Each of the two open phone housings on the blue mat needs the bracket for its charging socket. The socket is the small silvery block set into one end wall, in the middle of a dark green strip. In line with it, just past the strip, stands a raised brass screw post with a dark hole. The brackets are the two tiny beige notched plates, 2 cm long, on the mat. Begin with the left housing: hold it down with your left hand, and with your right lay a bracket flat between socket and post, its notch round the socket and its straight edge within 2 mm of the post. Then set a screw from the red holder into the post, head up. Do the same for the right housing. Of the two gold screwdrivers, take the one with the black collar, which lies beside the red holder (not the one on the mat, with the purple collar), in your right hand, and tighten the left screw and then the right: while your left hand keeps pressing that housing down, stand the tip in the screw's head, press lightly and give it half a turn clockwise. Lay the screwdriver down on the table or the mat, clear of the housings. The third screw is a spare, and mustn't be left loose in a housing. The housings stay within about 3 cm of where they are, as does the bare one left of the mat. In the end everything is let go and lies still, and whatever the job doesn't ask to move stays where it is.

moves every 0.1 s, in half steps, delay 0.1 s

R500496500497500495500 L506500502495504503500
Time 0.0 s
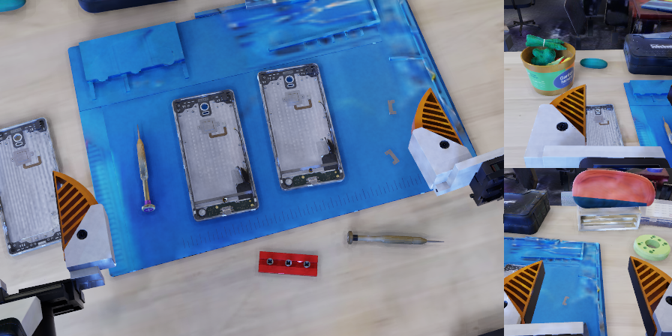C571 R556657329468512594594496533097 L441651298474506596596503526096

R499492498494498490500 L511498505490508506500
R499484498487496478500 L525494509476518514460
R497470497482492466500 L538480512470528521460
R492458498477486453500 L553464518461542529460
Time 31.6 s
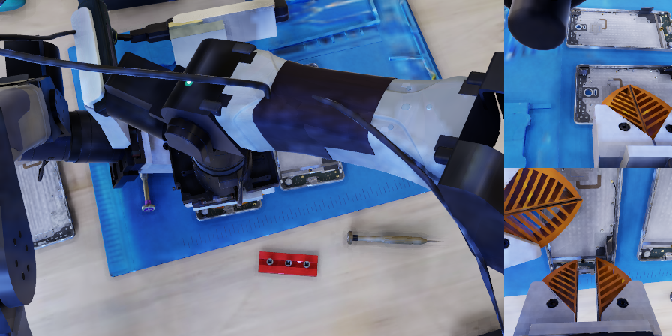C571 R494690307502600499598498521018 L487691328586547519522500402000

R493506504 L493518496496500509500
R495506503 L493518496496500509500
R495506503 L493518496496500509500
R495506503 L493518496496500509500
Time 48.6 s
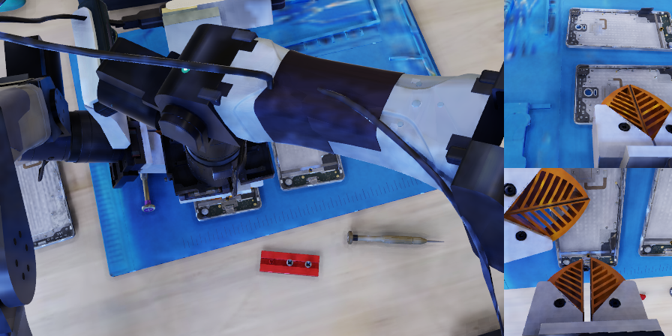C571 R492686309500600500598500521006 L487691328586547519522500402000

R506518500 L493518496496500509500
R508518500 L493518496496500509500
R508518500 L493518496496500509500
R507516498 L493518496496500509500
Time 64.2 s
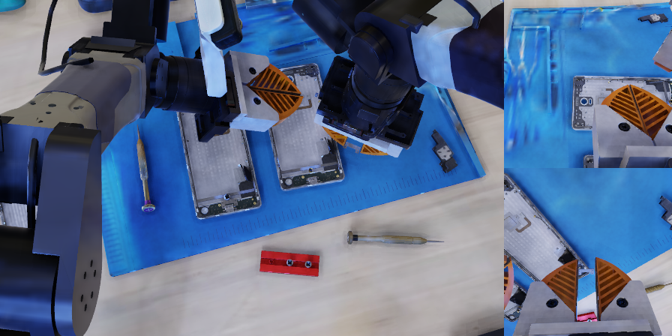C571 R526684322499600502598502478018 L512683337585551513518496402000

R461490475495412495500 L500546506506500500500
R476490481495440497500 L500538506508500500500
R492496481495466497500 L500528508508500500500
R494498484495482497500 L501522511508500500500
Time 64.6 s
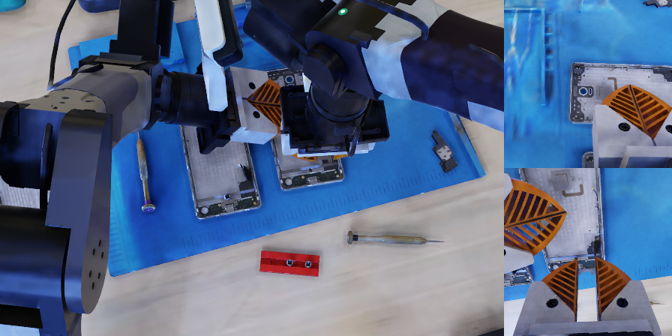C571 R521685320499600501599500512018 L512690336585552513518495402000

R494498484495490497500 L499518510508500500500
R495498486497494497500 L498520506
R497496489 L499520504
R498494491 L498520501
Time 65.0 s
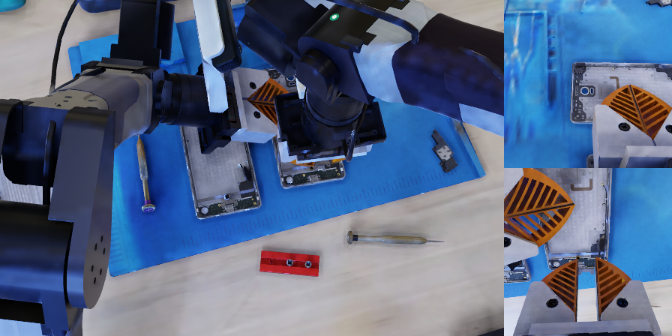C571 R520686319500600501598499517018 L512691337585550514518498402000

R499494489 L498520501
R499494487 L496520499
R501494488 L496520499
R501494490 L496520499
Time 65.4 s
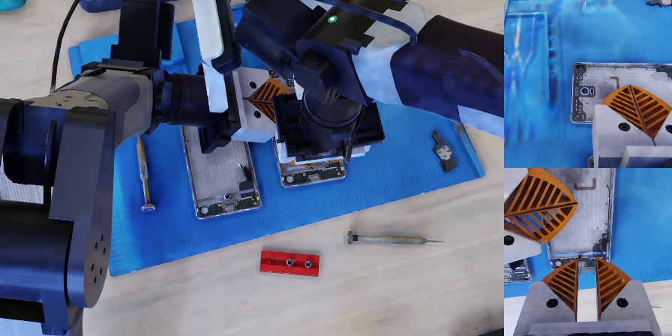C571 R520686318501600501598499518018 L512691338586549515517499402000

R502494494 L496520499
R499494498 L496520499
R496496499 L494518498497498505500
R496498499 L495518497497498505500
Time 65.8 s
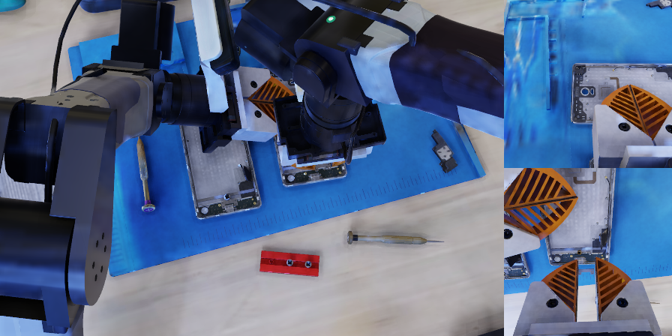C571 R520685318502600500598498518018 L513691338586548515517500401000

L495518497497498505500
L495518497497498505500
L495518497497498505500
R496504499 L493518496496498507500
R494506500 L493518496494498507500
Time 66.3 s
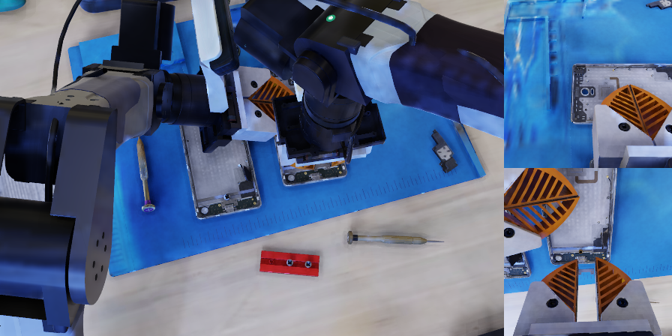C571 R520685317501600500598499518018 L513691338587548515517500401000

R493514502 L493518496494498507500
R491520504 L493518496494498507500
R490522506 L495516497495498505500
R490518506 L495518497495498505500
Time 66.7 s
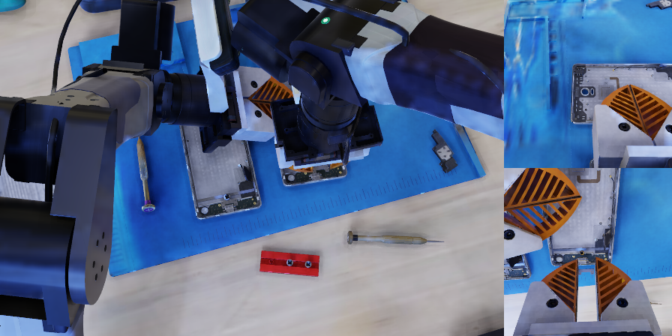C571 R519687317502600499598498519018 L513691338587548515517500401000

R493520504 L495518497494498507500
R495522503 L495516495494498507500
R498524501 L495518497494498507500
R501522498 L493518496494498507500
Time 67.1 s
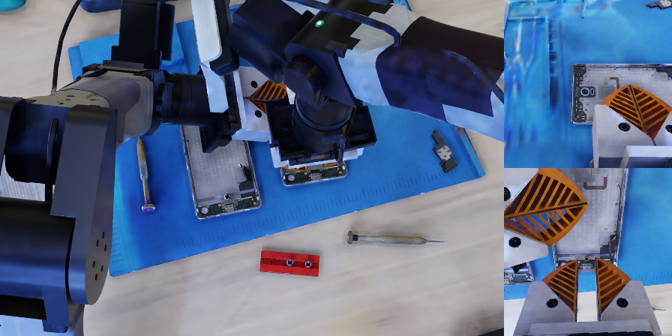C571 R518688318501600500598499519018 L513691338587548515517500401000

R505520497 L493518496494498507500
R506518493 L493516496494498507500
R508516494 L495518497494498507500
R508516494 L495518497494498507500
